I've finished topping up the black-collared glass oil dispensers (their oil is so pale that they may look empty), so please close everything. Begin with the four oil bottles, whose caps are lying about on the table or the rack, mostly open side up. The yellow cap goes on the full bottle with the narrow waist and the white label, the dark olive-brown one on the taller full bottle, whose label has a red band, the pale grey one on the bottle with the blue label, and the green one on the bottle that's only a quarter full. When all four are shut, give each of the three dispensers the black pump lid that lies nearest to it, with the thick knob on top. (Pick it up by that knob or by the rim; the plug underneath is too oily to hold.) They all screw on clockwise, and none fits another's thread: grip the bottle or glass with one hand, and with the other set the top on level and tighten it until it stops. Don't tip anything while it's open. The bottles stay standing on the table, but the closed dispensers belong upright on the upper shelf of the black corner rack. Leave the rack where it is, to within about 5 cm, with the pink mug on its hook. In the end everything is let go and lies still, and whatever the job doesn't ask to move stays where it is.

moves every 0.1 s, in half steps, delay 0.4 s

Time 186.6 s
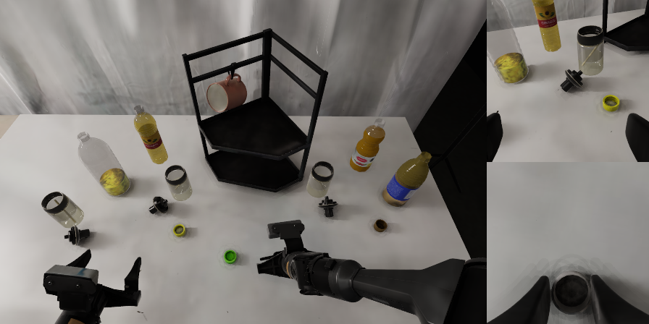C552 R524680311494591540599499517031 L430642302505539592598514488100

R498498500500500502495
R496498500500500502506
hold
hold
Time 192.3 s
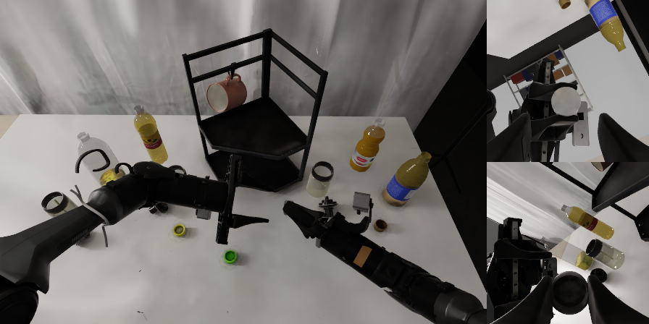C552 R518622318424506564539583539029 L512620315595532499517453587055

hold
L518506499
L530512499500502502500
L536514500
L524512505
L520510507
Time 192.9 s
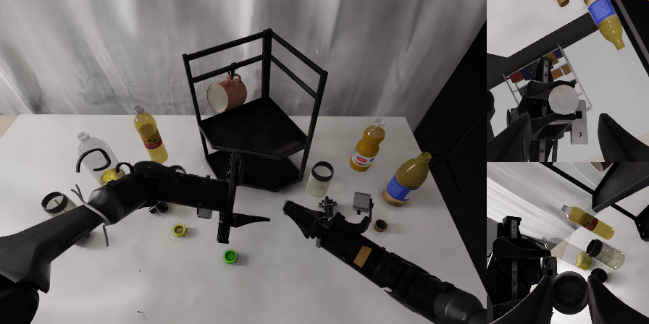C552 R518622318424506564539583539029 L513619315595532499517453587055

L518508507
L518508507
L516508507
L516508505
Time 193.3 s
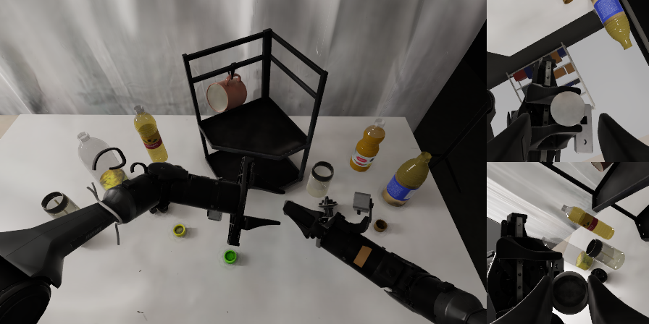C552 R518622318424506564539583539029 L518621314595532497519454587055

L514508505
L514506505
L508504506
L504502506
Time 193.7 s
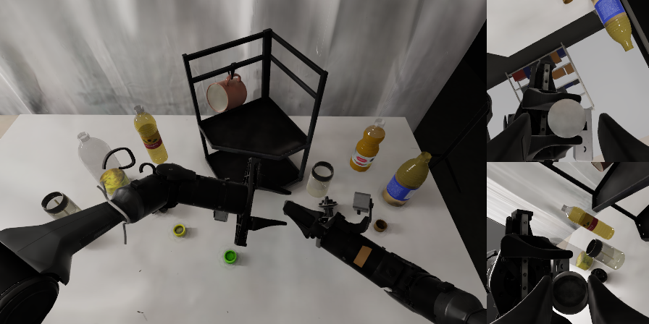C552 R518622318424506564539583539029 L521622314595532497518455587055

L500502506504498502495
L498502506504498502495
L498502506504498502494
L498502504504498502494
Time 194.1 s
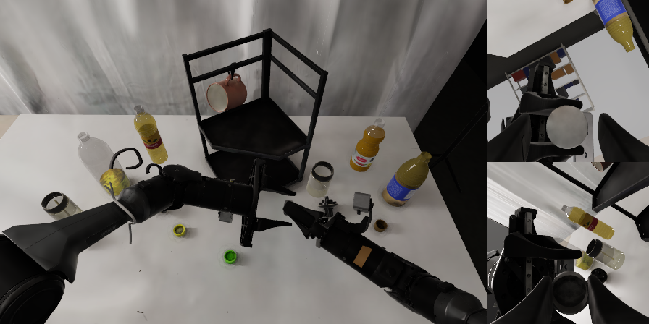C552 R518622318424506564539583539029 L524623314595532497518455587055

L498502504504498500494
L498500502502500500494
L500500500500500500494
L500500500500500500494
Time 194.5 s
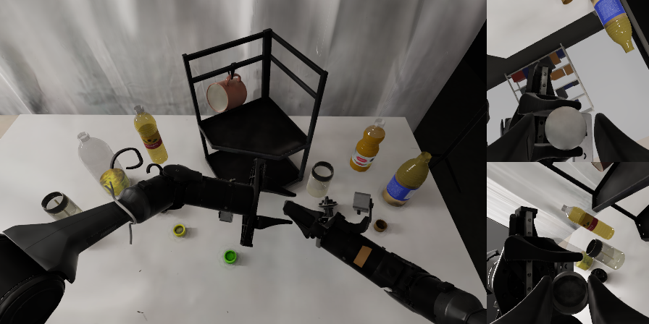C552 R518622318424506564539583539029 L524623315595533498518455587048

L500500500500500500494
L500500500500500500494
L500500500500500500494
L500500498500500500494
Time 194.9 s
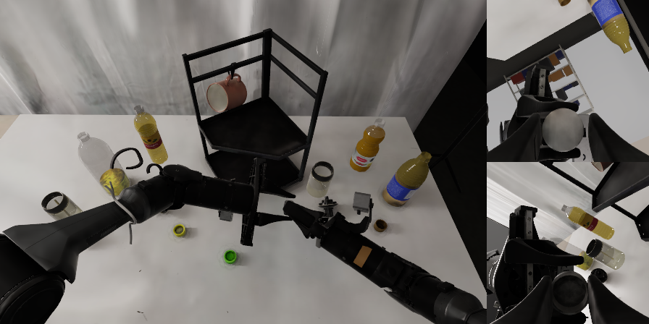C552 R518622318424506564539583539029 L524623315595533498518453587039

L498500500500500500494
L498500500500500500494
L498500500500500500495
L498500500500500500495
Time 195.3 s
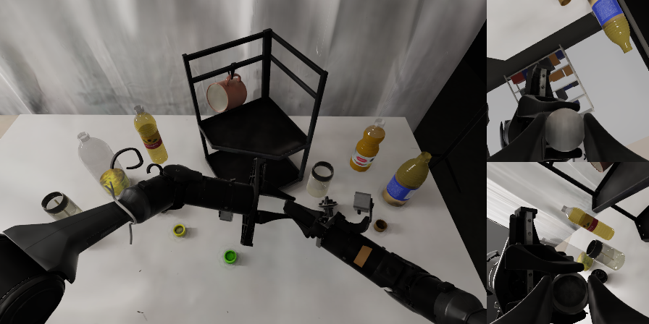C552 R519622319424505565539583539029 L524623315595533498518453587030

L498500500500500500507
hold
hold
hold
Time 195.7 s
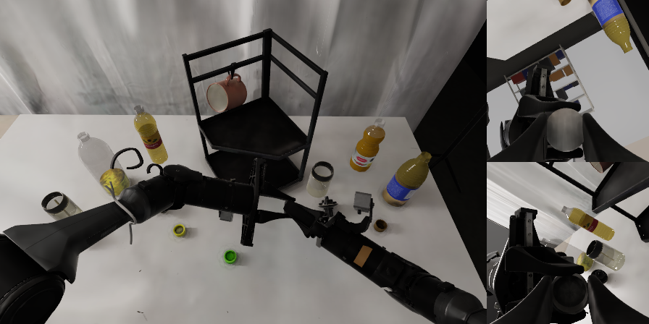C552 R519622319424505565539583539029 L524623315595533498518453587029

R500502498500498498519
R500500500500498498519
R500500500500500500511
hold
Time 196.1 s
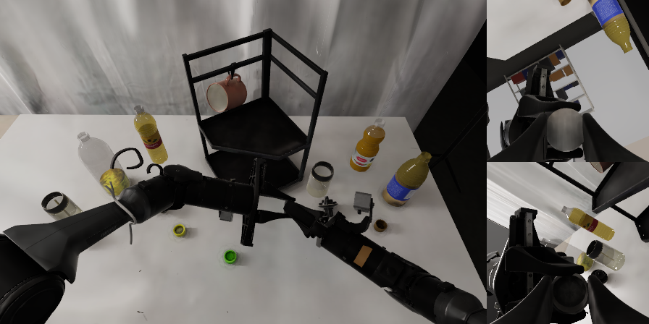C552 R519622319424505565539583539029 L524623315595533498518453587029

R502498504
hold
R514496495
R528492489
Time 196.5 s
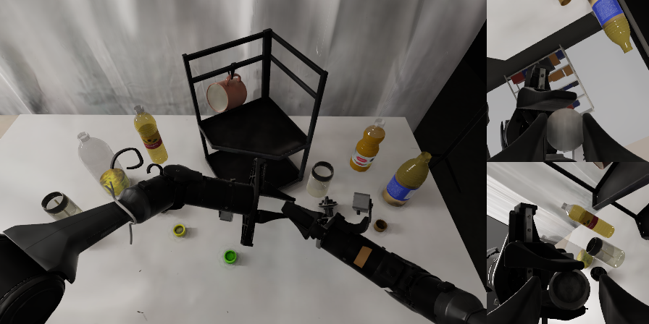C552 R518623318423506564539583539046 L524623315595533498518453587029

R549492482502500498500
R561492475504500496500
R563504483506502490500 L500498498508504506500
R562516493507504484500 L500496496514506509500
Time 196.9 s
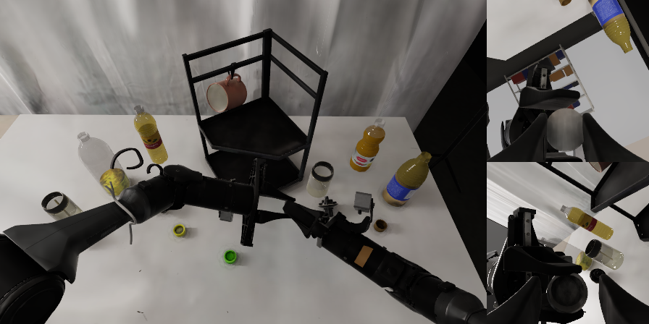C552 R520623319424506565540583538046 L524623315594533498518453587029

R560524507509506480500 L498492498527510517500
R559530515509508476500 L498486500537512520500
R557534519509508474500 L500484500541514524500
R557536523509508474500 L500484500541514524500
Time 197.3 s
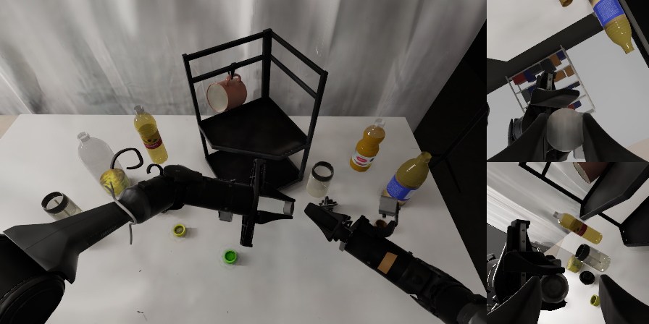C552 R531623317427509568545581538046 L523624314594534497520453586029

R559534523509506472508 L498484502541514526500
R561530525509506472508 L498482502543514524500
R563526525509506472511 L498482504543514524500
R563526525509506472508 L498482506543514524500
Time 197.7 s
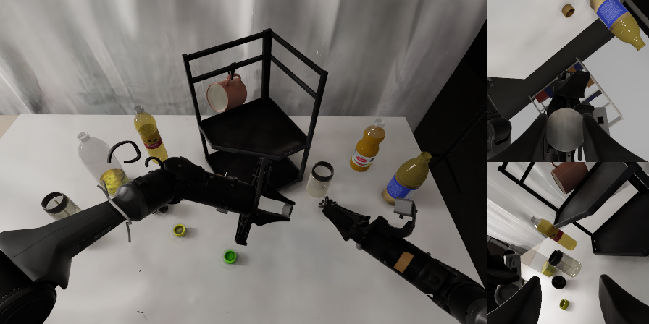C552 R542629320433515572557573537046 L522623313589545496533441573029

R565526523509504472511 L498480508545514522500
R565526523507504472508 L498480508545512522500
R567526521507502474511 L500478508545512522500
R567526519507502474508 L500476508545512520500
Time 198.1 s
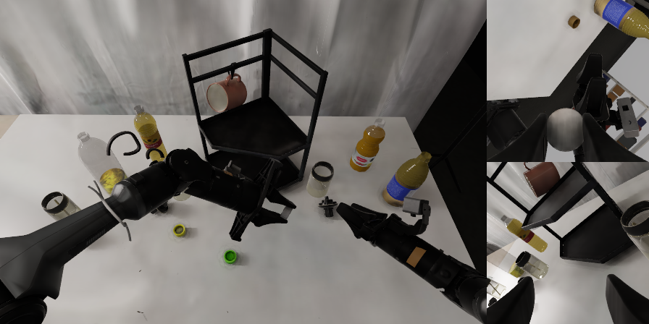C552 R553635325440523576569563536059 L521623312581558498550433555029

R569528519509502474511 L500474508547514520500
R569526517509502474508 L500472510547514518500
R569524517509502476511 L502472510547514518500
R569522515509500476508 L502470510547514518500
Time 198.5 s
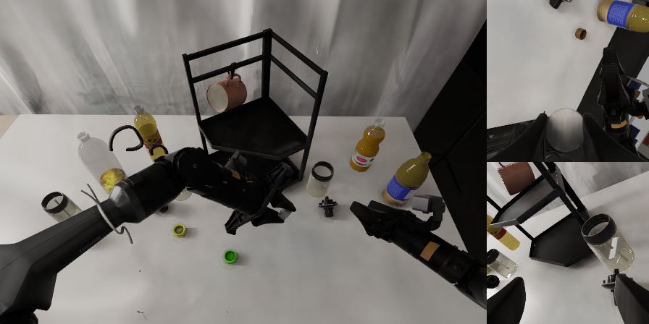C552 R564640328446530579579551535073 L520622312572569504565431533029

R569522515509500476510 L502468510547514518500
R569522515509498476507 L504468510547514518500
R569524517509498478500 L505466512547514518500
R569524517509498478500 L504466510547514518500
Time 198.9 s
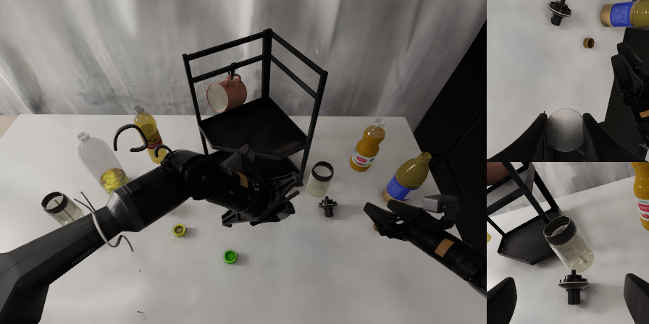C552 R576645331453534581586539534087 L519621311563576513576436509029

R569524515509498478500 L502466510547514518500
R569524515509500478500 L502468508545514518500
R569524515509500476500 L502466506545514518500
R569526515507500476500 L504466506545516518500
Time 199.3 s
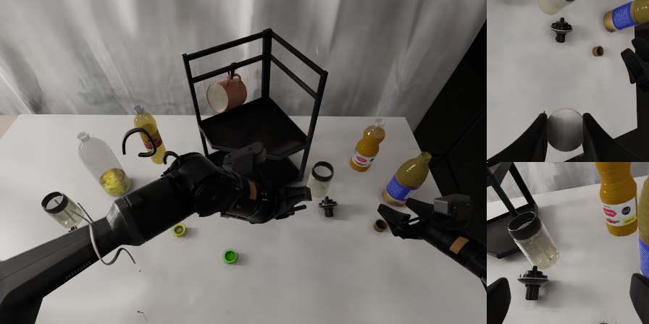C552 R588650334458537583590527534094 L518619312554580525584447486029

R546516510505500482500 L504470506531510511500
R542518510503500482500 L506472506528508509500
R539520512501500482500 L506472504526508507500
R543520514501502482500 L506472502528508507500
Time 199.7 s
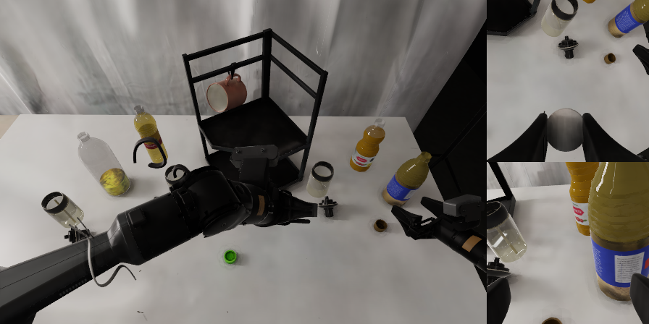C552 R600654337463538584593514534094 L517617313547580538587465466029

R533514511499502488500 L506476502520506503500
R521512515500502492500 L504480502516504503500
R513510519500502494500 L504484502514504503500
R509510522500502494500 L504486500514504503500
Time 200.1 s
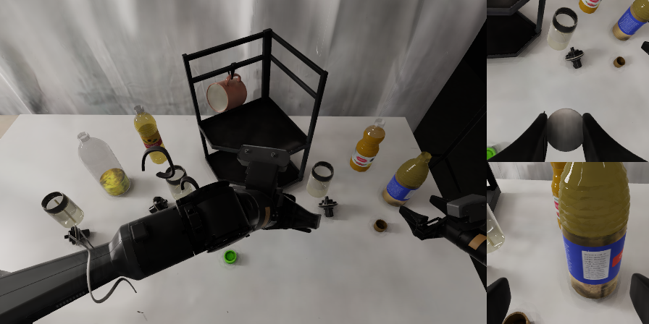C552 R606657339466540585594505535094 L517615313543577547587479456029

R505508522 L506486500514504501500
R505506522 L506486500514504501500
R505506520502502496500 L504486500512504501500
R505506520 L504486500512504501500
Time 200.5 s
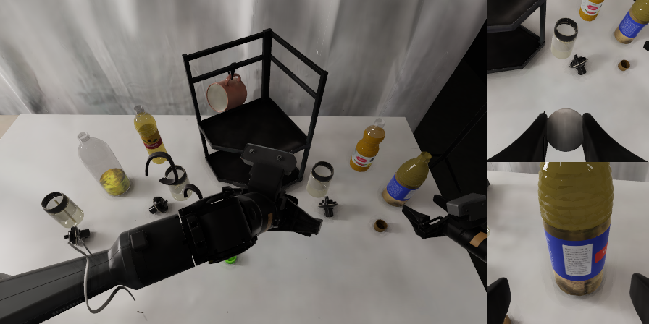C552 R610660341468542585594501534094 L517613314541575552586487452029

R505504516 L504488500510502500500
R505502512 L504490500508502500500
R504500506 L504490500
R504498504 L504490500
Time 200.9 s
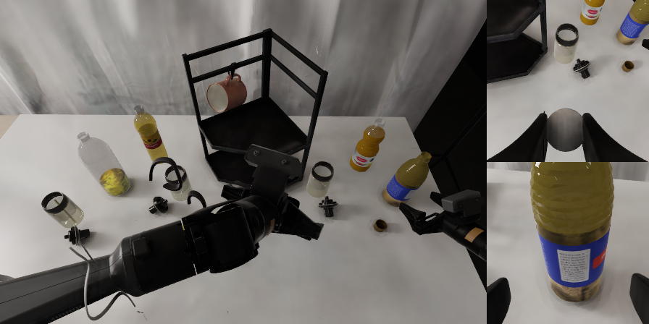C552 R609661344469542585594500534094 L517612314540573556586493449029

R502498504 L506490500
R504498504 L506490500
R502498504 L506490500
L504492500
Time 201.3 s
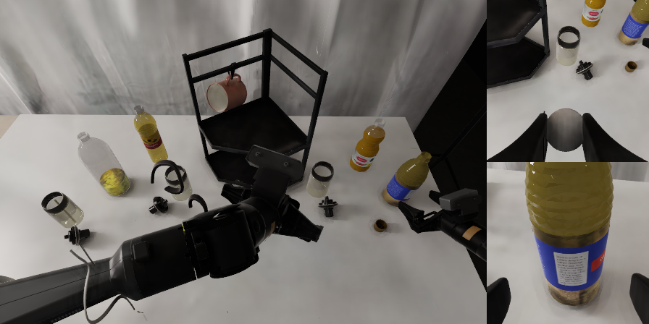C552 R610662345469542585594500534094 L517612314539572558585496448029

L504494500
L504494500
L504496500
L504496500
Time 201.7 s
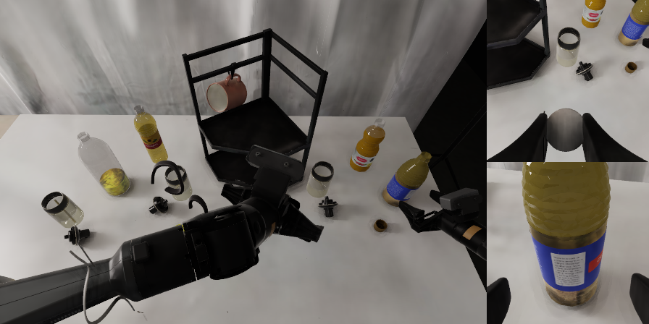C552 R610662345470542586594499533094 L517611314539571558585496448029

hold
hold
hold
R497504514
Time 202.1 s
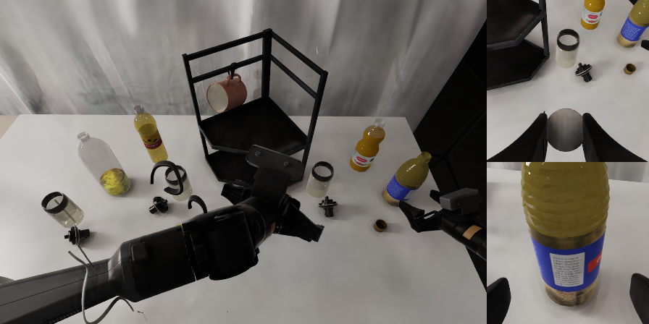C552 R610662345470542586594499533094 L517611314540571558585495448029

R491510528
R488516539
R486518539498500498500
R491514526
R493512524
R495512522
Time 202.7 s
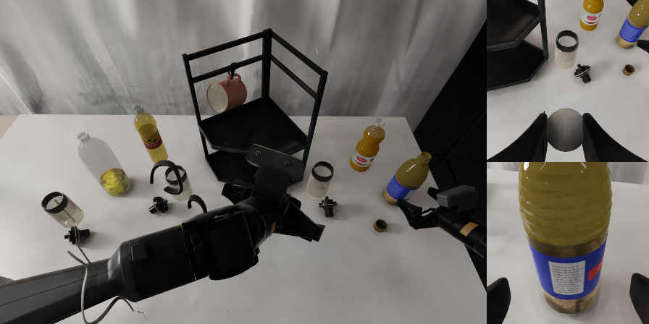C552 R609662348470542586594498534094 L517610314540570558585495448029

R495512522
R493510518
R493510516
R495508516
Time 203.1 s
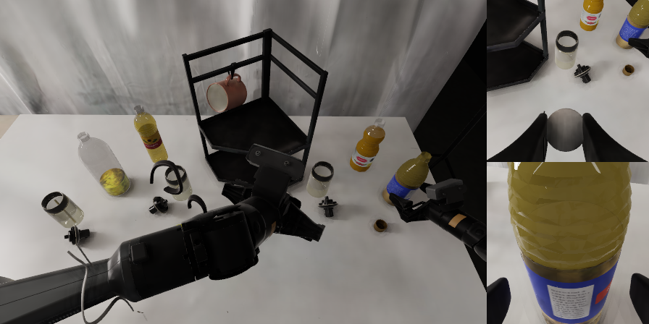C552 R607664353470543585594498534094 L517610314540570558585495448029

R495508516
R497508514
R498508508
R498506502
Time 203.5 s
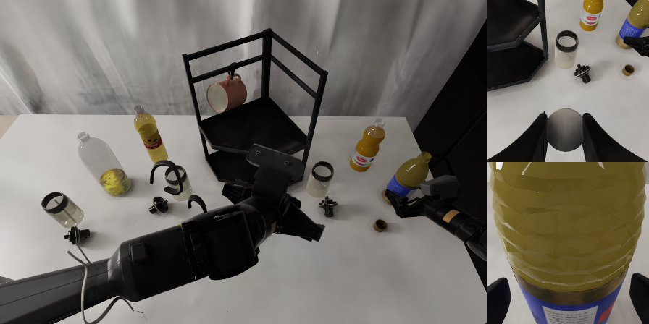C552 R606665356470543585594498534094 L517610314540570558585495448029

R500504500500500502460
R500504500500500502460
R500504500500500502460
R500502500500500502460
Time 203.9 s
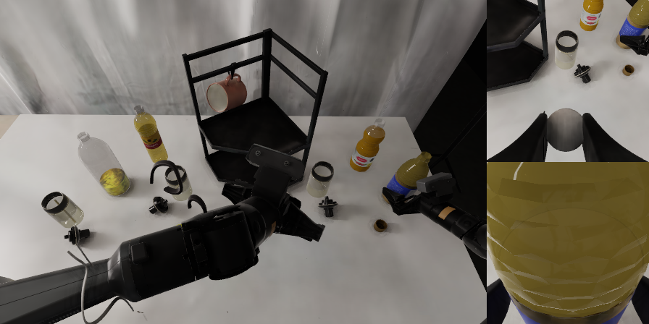C552 R605666358470543585594498534095 L517610314540570558585495448029

R500502500500500502460
R500502500500500502460
hold
hold
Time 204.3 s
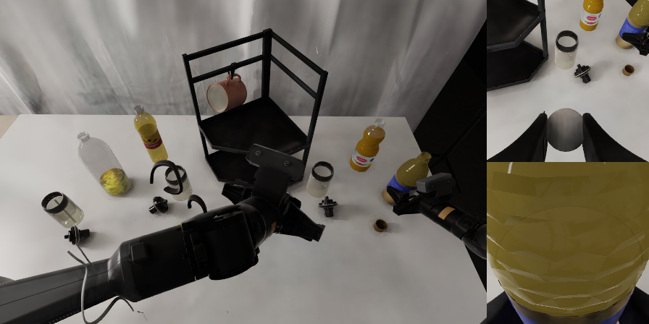C552 R605666359470543585594498534064 L517610314540570558585495448029

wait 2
R496484502506498502490 L484500503498498500500
R492466508512496501490 L468498503496496498500
R488440511516494503490 L444496506494494498500
R487412513520494503490 L426496507492494500500
R478388511518494503490 L420498508490494500500
R474368511518496501490 L418500506490494500500
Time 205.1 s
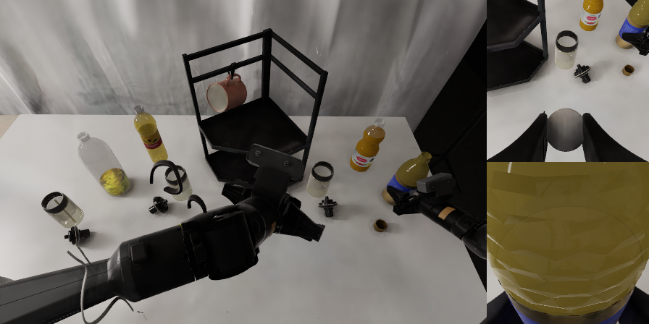C552 R605666359470542586594498534064 L517610314541570558585494448029

R456372508516500499490 L416502504490492500500
R442388503512506499490 L414504502492492502500
R428410495510512502490 L414504500492490502500
R424420491510516504490 L412506500492490502500
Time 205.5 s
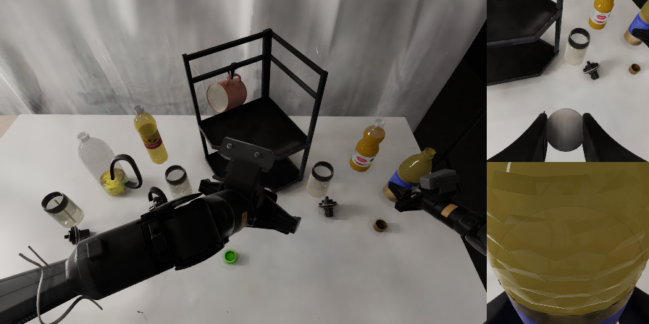C552 R605660359469539587594499534064 L507608315540572557586491450029

R425426487510518504490 L414506500492490502500
R425426483512518501490 L414506498494490502500
R425424481514518499490 L416506496494488500500
R427424479514518499490 L416506496494488500500
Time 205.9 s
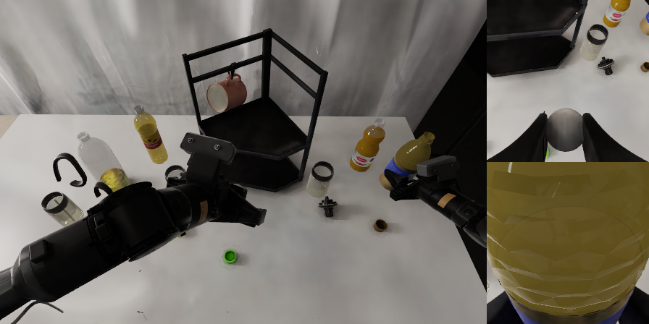C552 R596647359472538588595498531064 L494606316539573557588488455029

R429422479514514501490 L416506494494488500500
R429420479516512503490 L416508494496488502500
R427424475516508501490 L418508492496486502500
R427426471516506501490 L418508492498484502500
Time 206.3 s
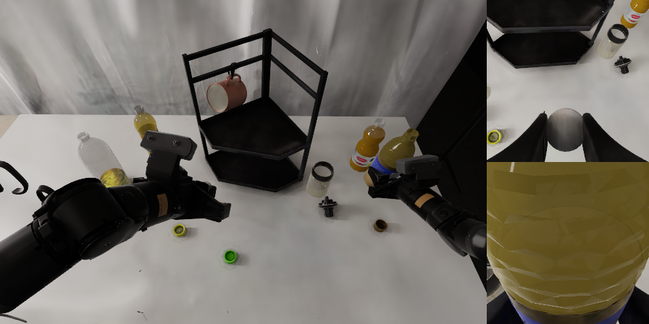C552 R583641356481537591598499521064 L480605317536573558591487461029

R424438467516500501490 L417508490498484502500
R422446465516498501490 L419508488498484502500
R422462465514496499490 L421508485498482502500
R423472469514496499490 L421508485500482502500
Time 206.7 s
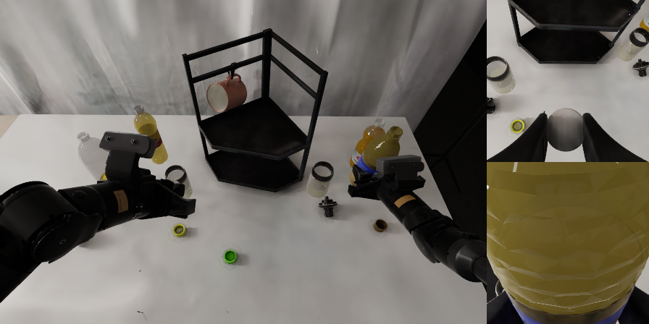C552 R571635352487536592599499514064 L466604317531573561594486468029

R427484473512498499490 L421508485500480502500
R431492477514502501490 L423508483502478502500
R437498481514506501490 L425508483502478504500
R441506483514508501490 L425508483502476504500
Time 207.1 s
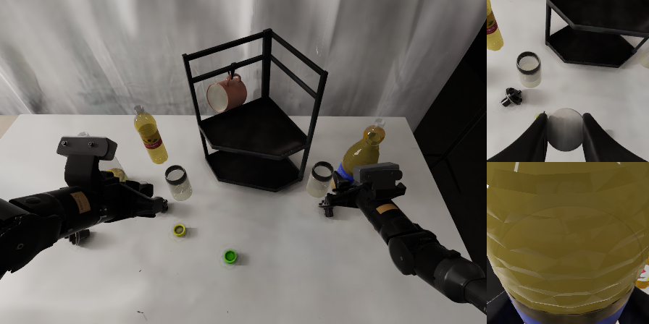C552 R557634345485536592599499516064 L452603316524572565597487478029

R441508481512512501490 L425508483502474506500
R441508479512514501490 L425508483502474506500
R445512478512518503490 L425508481504472506500
R447512480512518503490 L425508481504472506500
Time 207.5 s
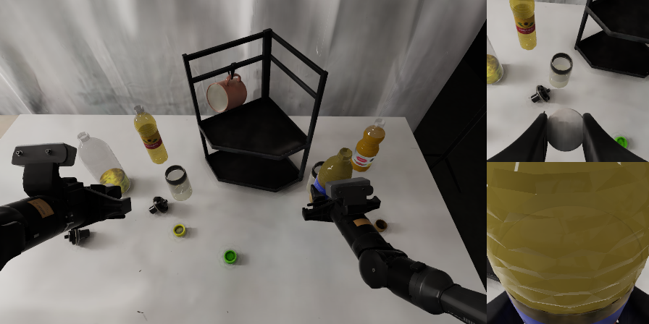C552 R545639340485537591599499517064 L439602315513570570599490492029

R455518486514514505490 L427506481504472506500
R464528492516510505490 L427504481504472506500
R476524499516506507490 L429504481504472506500
R484514507516502509490 L429506481506472506500
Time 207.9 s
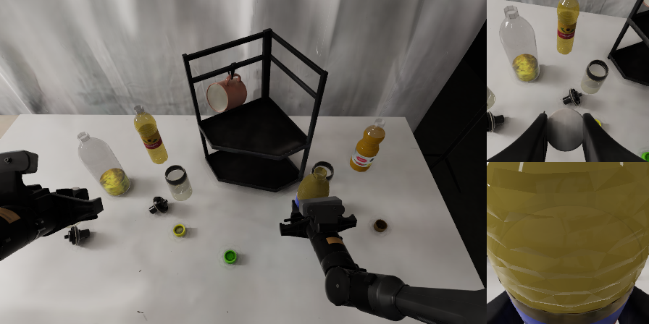C552 R535648335491539591599498511064 L424602313498567574599494508029

R486500509514500509490 L429506481506472506500
R486494509512498507490 L429504483508474506500
R486484509512496505490 L454502490506482504500
R488488505508496506490 L458502492506486502500
